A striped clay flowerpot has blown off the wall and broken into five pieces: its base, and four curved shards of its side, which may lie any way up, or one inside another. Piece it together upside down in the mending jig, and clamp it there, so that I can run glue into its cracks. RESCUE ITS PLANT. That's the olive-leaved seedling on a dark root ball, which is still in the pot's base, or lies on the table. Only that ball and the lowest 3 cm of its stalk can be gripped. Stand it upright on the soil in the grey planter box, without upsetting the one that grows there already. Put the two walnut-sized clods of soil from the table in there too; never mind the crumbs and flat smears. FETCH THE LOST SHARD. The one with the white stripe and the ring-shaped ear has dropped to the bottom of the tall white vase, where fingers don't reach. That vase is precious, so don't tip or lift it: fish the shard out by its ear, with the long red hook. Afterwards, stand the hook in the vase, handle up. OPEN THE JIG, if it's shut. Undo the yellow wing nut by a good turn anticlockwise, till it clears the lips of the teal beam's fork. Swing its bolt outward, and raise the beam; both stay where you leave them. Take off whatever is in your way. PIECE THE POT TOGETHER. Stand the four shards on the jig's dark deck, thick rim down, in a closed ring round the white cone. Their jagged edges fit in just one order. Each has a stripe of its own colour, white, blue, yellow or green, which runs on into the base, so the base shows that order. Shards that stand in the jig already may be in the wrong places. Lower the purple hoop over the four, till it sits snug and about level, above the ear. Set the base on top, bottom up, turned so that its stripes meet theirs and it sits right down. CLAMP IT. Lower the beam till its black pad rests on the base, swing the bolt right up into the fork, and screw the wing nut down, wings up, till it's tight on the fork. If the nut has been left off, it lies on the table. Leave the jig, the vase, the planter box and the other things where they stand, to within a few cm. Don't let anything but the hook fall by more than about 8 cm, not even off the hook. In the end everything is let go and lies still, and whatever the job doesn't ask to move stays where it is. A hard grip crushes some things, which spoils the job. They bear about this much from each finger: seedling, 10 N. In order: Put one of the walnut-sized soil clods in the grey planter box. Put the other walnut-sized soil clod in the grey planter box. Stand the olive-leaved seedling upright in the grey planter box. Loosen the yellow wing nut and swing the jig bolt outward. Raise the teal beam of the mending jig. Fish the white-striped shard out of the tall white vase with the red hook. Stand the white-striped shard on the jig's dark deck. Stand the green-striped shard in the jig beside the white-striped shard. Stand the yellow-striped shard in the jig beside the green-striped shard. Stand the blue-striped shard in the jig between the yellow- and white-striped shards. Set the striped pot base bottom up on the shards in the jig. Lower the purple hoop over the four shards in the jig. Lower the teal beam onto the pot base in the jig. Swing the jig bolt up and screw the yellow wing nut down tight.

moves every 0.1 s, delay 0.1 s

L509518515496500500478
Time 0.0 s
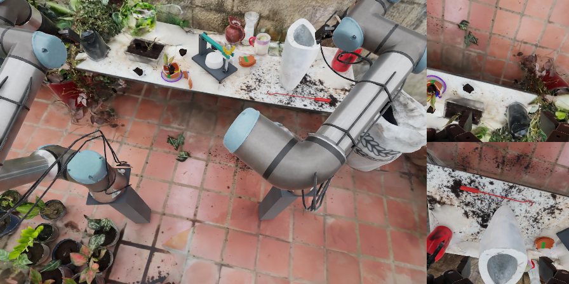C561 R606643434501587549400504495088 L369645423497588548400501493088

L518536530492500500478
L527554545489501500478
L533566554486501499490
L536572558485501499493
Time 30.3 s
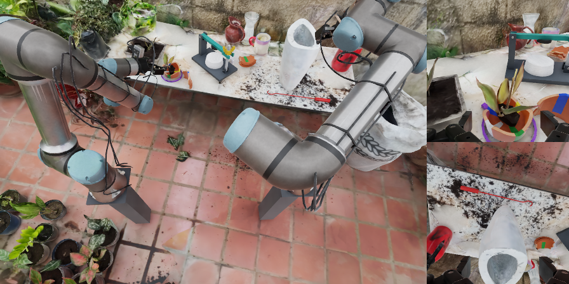C561 R606643434501587549400504495088 L436710475551553567579501439087

L500502499
L500502499
hold
hold
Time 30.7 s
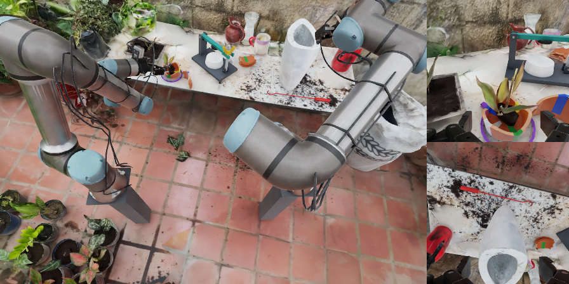C561 R606643434501587549400504495088 L437710474551553567580499440087

hold
hold
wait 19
L506506507501500500460
L511511515501501500460
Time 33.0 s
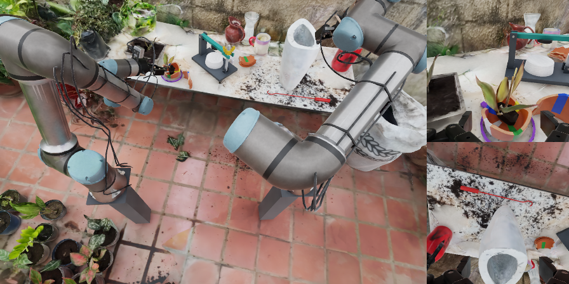C561 R606643434501587549400504495088 L437710474551553567580500440087

L516517521501501500460
L519520524
L520520524500500500460
L519520523500500500476
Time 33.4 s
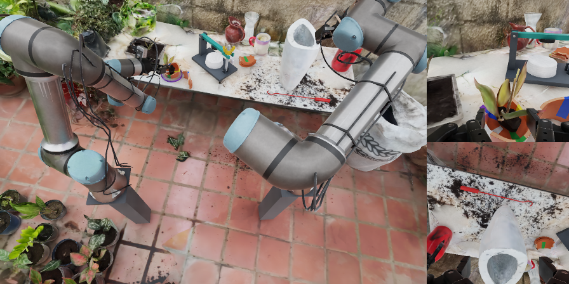C561 R606643434501587549400504495088 L440713479552553568580500439052

L518519522500500500486
L517518521500500500486
L514515517
L512513514
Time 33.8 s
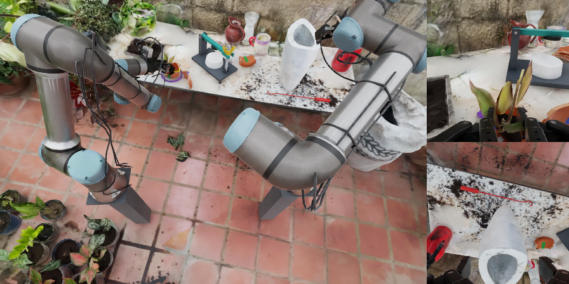C561 R606643434501587549400504495088 L444717484552553568580500439033

L508509509
L505506505
L503504503
L502503501
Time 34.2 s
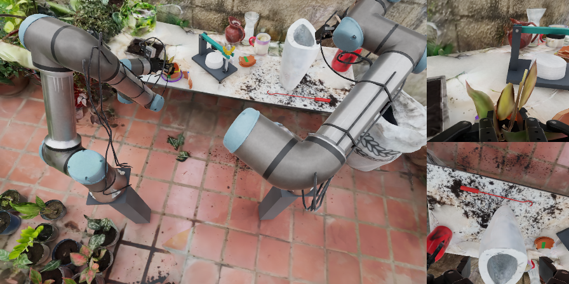C561 R606643434501587549400504495088 L446719487552552568580500439033

L501503500
L501502500
hold
hold
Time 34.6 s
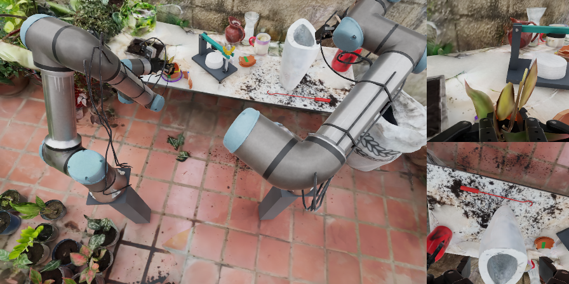C561 R606643434501587549400504495088 L446720487552553568580500439033

hold
L500500500500500500493
L500500500500500500493
L500500500500500500493
hold
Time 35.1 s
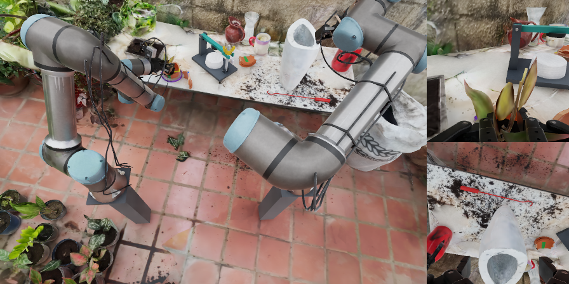C561 R606643434501587549400504495088 L446720487552553568580500439030

hold
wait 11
L500500500500500500491
L500500500500500500491
L500500500500500500491
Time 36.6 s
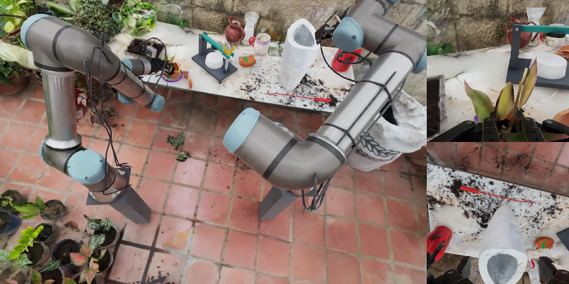C561 R606643434501587549400504495088 L446720487552553568580500439026

hold
hold
hold
hold
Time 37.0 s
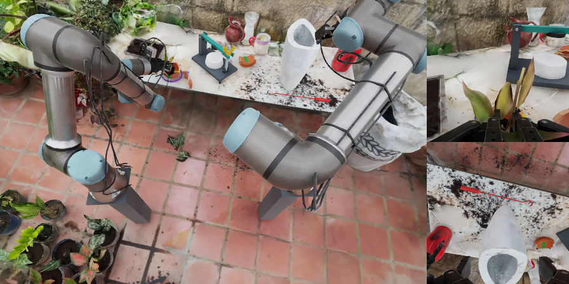C561 R606643434501587549400504495088 L446720487552553568580500439017

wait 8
L500500500500500500488
L500500500500500500488
L500500500500500500488
hold
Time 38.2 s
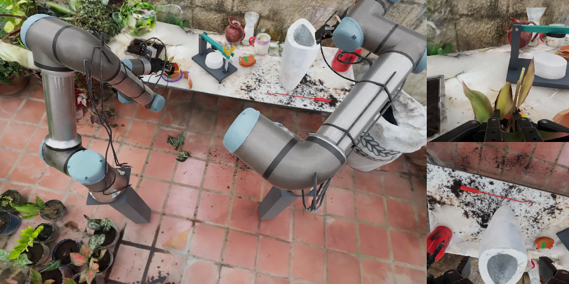C561 R606643434501587549400504495088 L446720487552553568580500439012

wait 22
L498500498
L497500496
L497500496
L497500497
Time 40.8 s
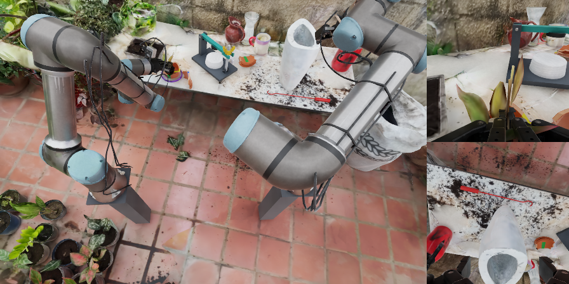C561 R606643434501587549400504495088 L446720487552553568580500439005

L498499498
L499499499
L499498499
hold
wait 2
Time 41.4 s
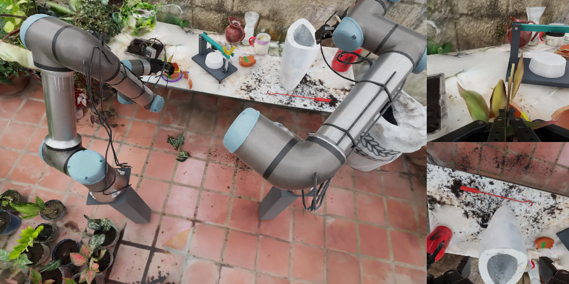C561 R606643434501587549400504495088 L446720486552553568580500439005

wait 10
L499501499
L497501497
L497501497
L497501497
L498500498
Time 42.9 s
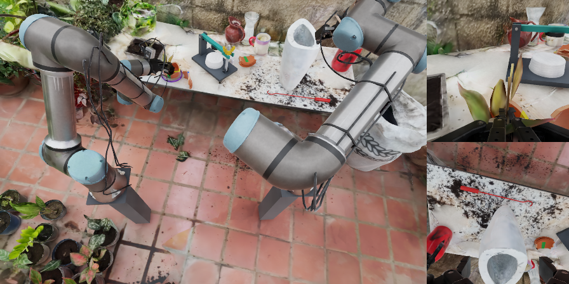C561 R606643434501587549400504495088 L445720485552553568580500439005

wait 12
L499500499
L498500497
L498500497
L498500497
L498500497
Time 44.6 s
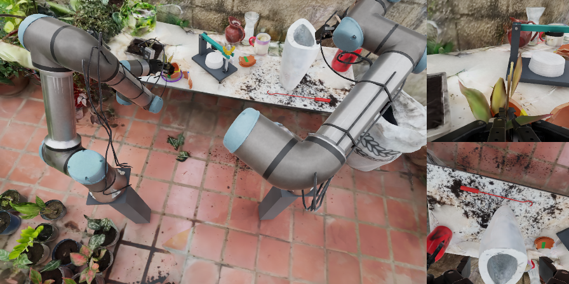C561 R606643434501587549400504495088 L445720485552553568580500439005

L499500498
hold
hold
hold
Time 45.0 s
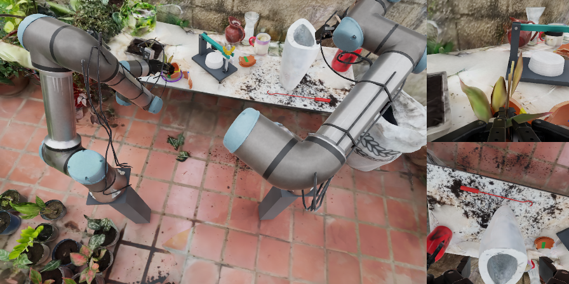C561 R606643434501587549400504495088 L444720484552553568580500439005

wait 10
L502502503
L505503506
L505503507
L505504507
L504503505
L503502503
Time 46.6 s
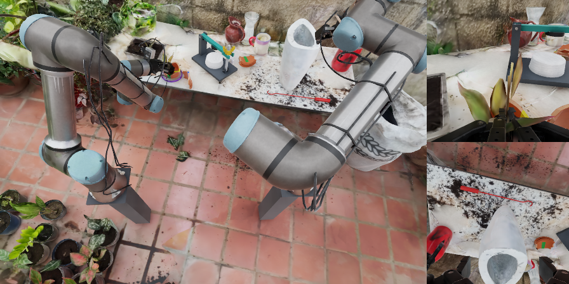C561 R606643434501587549400504495088 L445720486552552568580500439005

L502502502
hold
hold
hold
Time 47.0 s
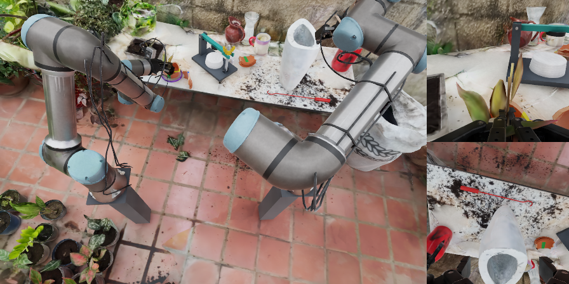C561 R606643434501587549400504495088 L446721486552553568580500439005

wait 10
L498499498
L497499496
L497499496
L497499497
L498499499
hold
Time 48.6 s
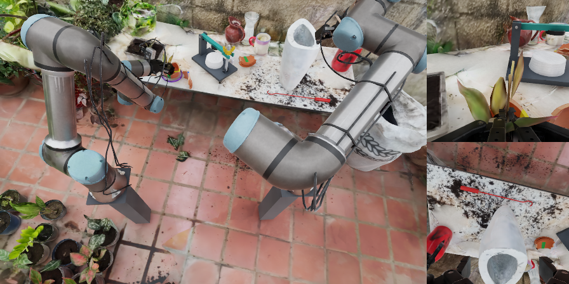C561 R606643434501587549400504495088 L445721486551553568580500439005

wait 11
L499501498
L498501496
L498501496
L498501496
L498500497
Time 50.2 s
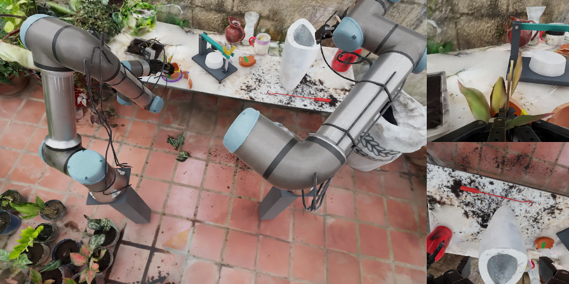C561 R606643434501587549400504495088 L445721485552553568580500439005

L499500498
hold
hold
hold
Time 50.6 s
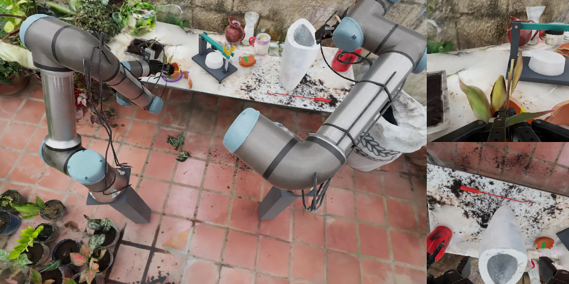C561 R606643434501587549400504495088 L444721485552553568580500439005

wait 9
L499500498
L497500496
L497500496
L497500496
L498500498
L498500499
hold
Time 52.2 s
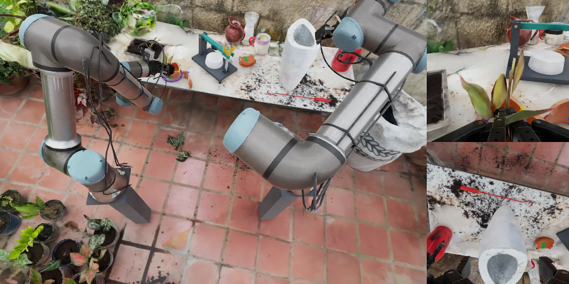C561 R606643434501587549400504495088 L444721484551553568580500439005

hold
hold
hold
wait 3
L501500500500500500523
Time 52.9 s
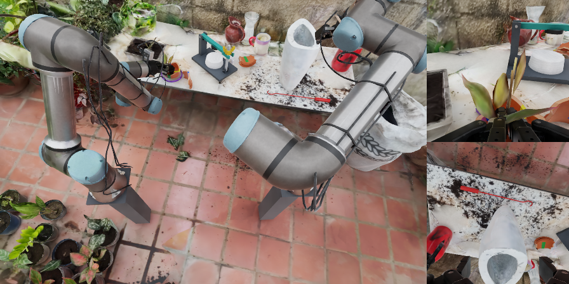C561 R606643434501587549400504495088 L444721484552553568580500439005

L501500500500500500523
L501500500500500500523
L501500500500500500523
L501500500500500500508
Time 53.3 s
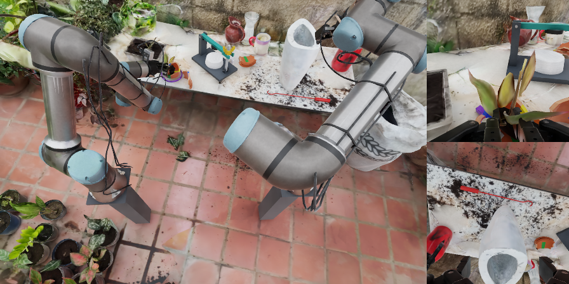C561 R606643434501587549400504495088 L444721484552553568580500439024

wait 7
L502500502502500503500
L505500504504500506500
L508499506506500509500
L510499507507500510500
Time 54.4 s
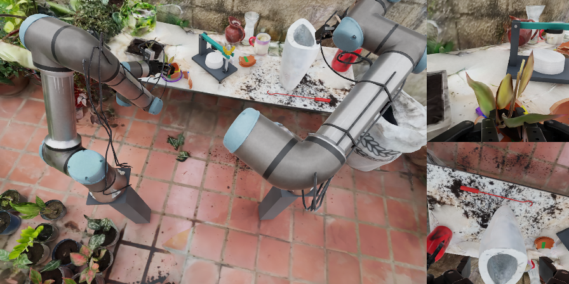C561 R606643434501587549400504495088 L444721484550553568580502440028

L509499506506500509500
L507499505505500508500
L505500503504500506500
L503500502502500504500
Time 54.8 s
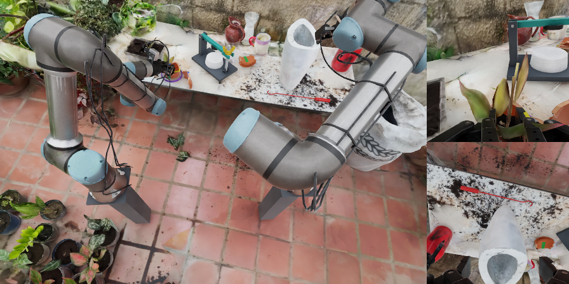C561 R606643434501587549400504495088 L446721486546553571579511440028

L502500501
hold
hold
hold
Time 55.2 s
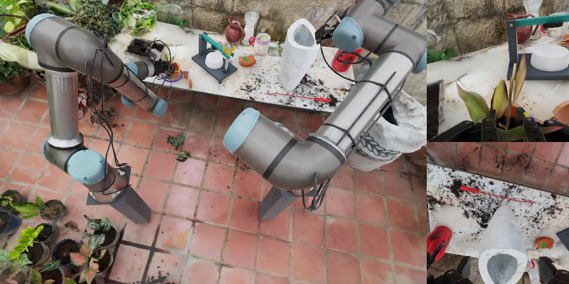C561 R606643434501587549400504495088 L447721486545553572579514440028

hold
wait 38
L500500500500500500492
L500500500500500500492
L500500500500500500492
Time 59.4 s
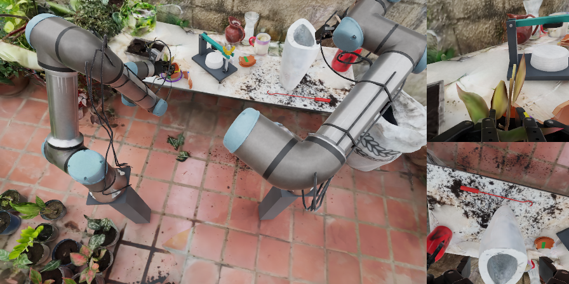C561 R606643434501587549400504495088 L447721486545553572579514440028

hold
hold
hold
hold
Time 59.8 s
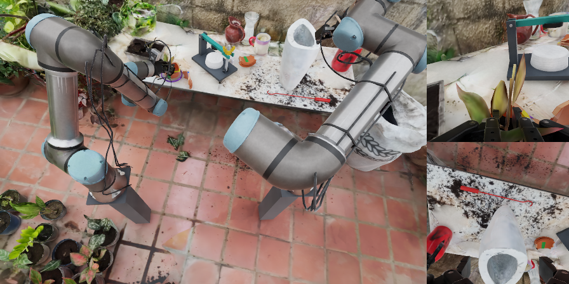C561 R606643434501587549400504495088 L447721486545553572579514440020

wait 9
L500500500500500500492
L500500500500500500492
L500500500500500500492
hold
hold
